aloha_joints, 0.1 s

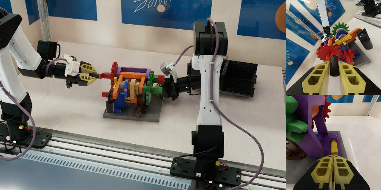R joints 12 127 71 -14 -71 -68, 364 -61 38, -10 95 -31, 100 10 -1, 0. L joints -3 79 17 36 70 68, 245 134 134, 26 -95 -16, -74 -9 -66, 16. Camera -816 -344 756, 82 23 -52, 27 -96 0
[-0.052, 1.384, 0.298, 0.628, 1.227, 1.178, 0.18, 0.206, 2.217, 1.240, -0.240, -1.234, -1.184, 0.00]

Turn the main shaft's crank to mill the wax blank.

[-0.061, 1.396, 0.271, 0.667, 1.206, 1.185, 0.00, 0.212, 2.214, 1.237, -0.231, -1.243, -1.183, 0.00]
